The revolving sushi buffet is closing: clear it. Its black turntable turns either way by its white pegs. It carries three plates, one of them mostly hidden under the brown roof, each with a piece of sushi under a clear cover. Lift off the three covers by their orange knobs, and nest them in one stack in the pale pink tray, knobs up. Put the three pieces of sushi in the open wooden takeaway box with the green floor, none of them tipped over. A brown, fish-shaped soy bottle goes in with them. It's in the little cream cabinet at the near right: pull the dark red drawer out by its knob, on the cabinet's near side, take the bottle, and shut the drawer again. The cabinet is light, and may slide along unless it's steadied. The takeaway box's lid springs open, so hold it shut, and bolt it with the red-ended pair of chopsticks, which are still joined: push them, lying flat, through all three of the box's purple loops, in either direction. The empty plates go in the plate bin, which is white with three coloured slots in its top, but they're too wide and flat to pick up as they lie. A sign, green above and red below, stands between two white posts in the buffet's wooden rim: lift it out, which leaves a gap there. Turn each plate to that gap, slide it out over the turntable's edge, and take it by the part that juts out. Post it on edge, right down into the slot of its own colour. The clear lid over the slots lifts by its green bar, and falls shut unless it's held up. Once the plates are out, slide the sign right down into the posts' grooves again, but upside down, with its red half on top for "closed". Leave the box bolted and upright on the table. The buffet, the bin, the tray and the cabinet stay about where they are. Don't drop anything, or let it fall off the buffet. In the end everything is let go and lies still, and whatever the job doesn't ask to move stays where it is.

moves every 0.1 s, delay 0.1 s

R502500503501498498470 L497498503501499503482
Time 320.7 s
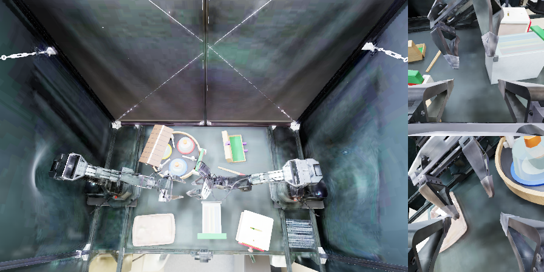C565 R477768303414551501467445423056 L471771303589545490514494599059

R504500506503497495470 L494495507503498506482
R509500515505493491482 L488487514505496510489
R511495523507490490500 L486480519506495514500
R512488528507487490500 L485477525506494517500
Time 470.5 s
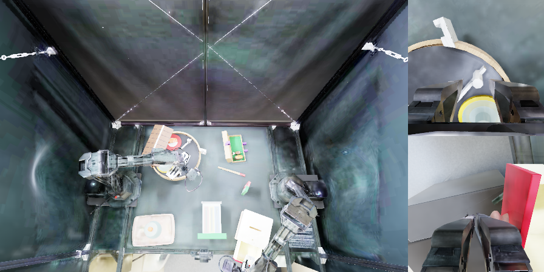C565 R546801212500600497467497405000 L465780330502600501558498581036

R511494537510500497500 L495512499499499502481
R511494538510501497500 L495509499499499502481
R509494536509501497500 L497506500499497502489
R509494535508501497500 L500504501499496501500
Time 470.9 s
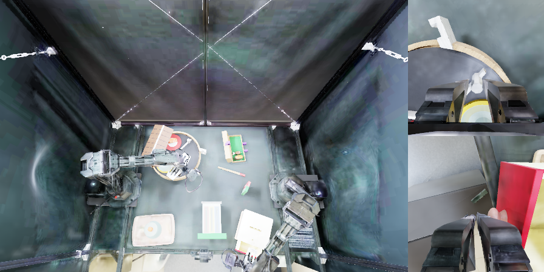C565 R549800222503600507468508405000 L464782330502600500558499581018

R507494531506501499500 L507502505499490501500
R506494527504501499500 L515500508499485501500
R503495520 L522499515499480500500
R502496516 L525499518499477500500
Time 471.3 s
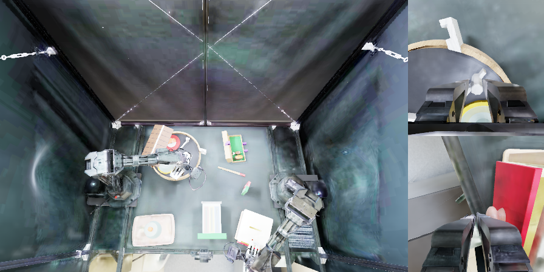C565 R552800230505599513468514406000 L470783332501600500542500591018

R500496511 L524499523500476500500
R499495508 L523498526500475500500
R497489504 L520498529500475500500
R495484502 L517498531500476500500
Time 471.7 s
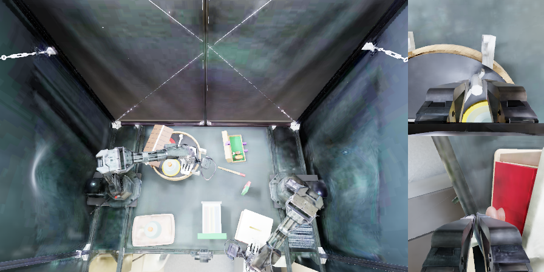C565 R553800231506599513468515406000 L478783339501600500517500598018

R494470500 L513498533499476500500
R492458498 L509498534499476500500
R494464499 L505498525500483500500
R494463505 L502497525500484500500
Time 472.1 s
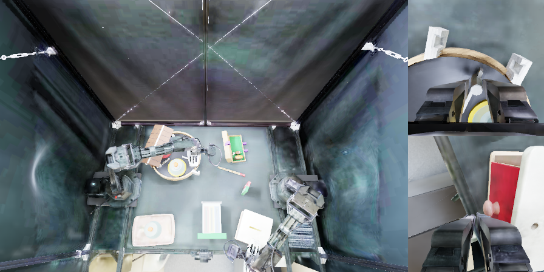C565 R552790231506599514468516407000 L482783350500600500489501599018

R494461512498499502500 L502497526500482500500
R494464512 L501496523500485499500
R492469518498498503500 L498497527500483499500
R490473526498496503500 L496496529500480500500
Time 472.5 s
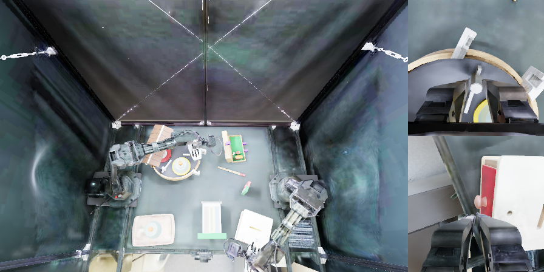C565 R550780235504599513471514405000 L483783358500600499470501596018

R488476535498494503500 L493496534500476500500
R489480541499494503500 L489497535500475500500
R490485543499494502500 L484496534500475500500
R491486542499493503500 L482496532500476499500
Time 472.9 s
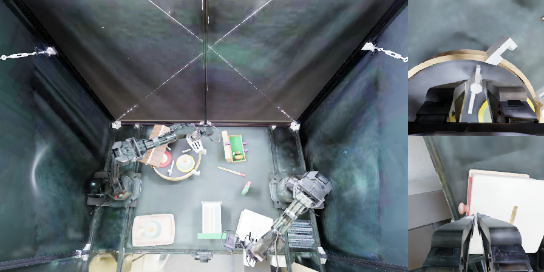C565 R547774246501599511478511403000 L480783368500600499447501585018

R491489544499493503500 L483496526500480499500
R493491544498493503500 L485496521501484499500
R494494544498494503500 L490496512501490500500
R495496544499494503500 L494496505500494500500
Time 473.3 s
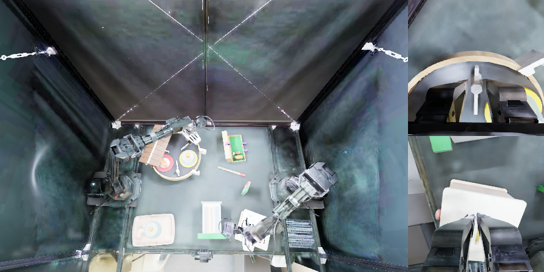C565 R544771260496600509488508401000 L475783376500600500431500573018

R495498544499493502500 L496496501500497500517
R496499544499493502500 L497496500500498500517
R496499545499494502500 L497492501500499500510
R497499543498494503500 L498488500
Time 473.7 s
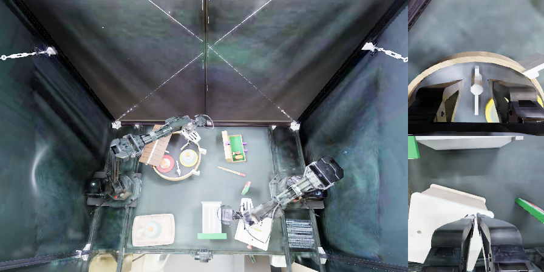C565 R542770274492599507498507400000 L475783376500600499430500572034

R497499543498494502500 L498476499501500498510
R497500543498494502500 L500466498501502497510
R497500543499494502500 L501459493502507494506
R497500543499494502500 L503458488503512492500
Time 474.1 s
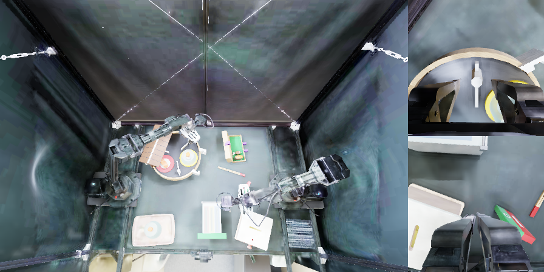C565 R540769289488599504507505400000 L475777375501600499433501574043

R496500542498494502500 L503463481504517490500
R496500542498494502500 L502471475503520489500
R497501542498494502500 L502480470504521489500
R497500541498494502500 L501486468504521489500
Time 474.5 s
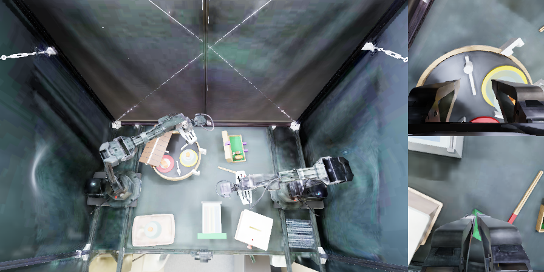C565 R538768305484599501518504402000 L476767368514599502454505589043

R498500541497494502500 L500490467505521489500
R497500539497495502500 L499493468504520490500
R497500527498497501500 L499495476503513493500
R496500522498498501500 L499497480502511494500
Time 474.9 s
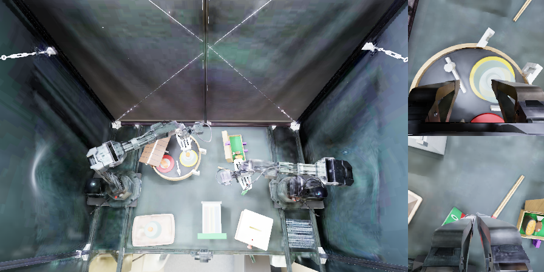C565 R538768317482598498525503403000 L476766360525597503474504597043

R495500519498497501500 L498497481503510494500
R495501521498498501500 L499497481503510494500
R495501519498498501500 L499498482502509495500
R496500511 L499498487501506497500
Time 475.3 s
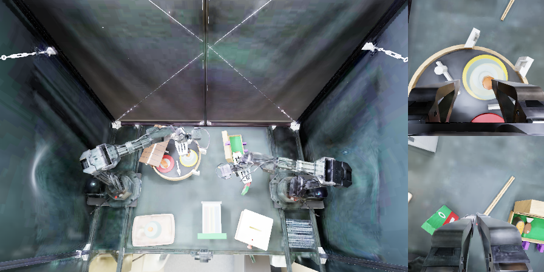C565 R537768323481598496530502404000 L476765355531595503485502599043

R496501509 L498500489501504498500
R496501508498499500500 L499501490501504498500
R496501510 L499502489501505498500
R497501510 L499502489501505498500
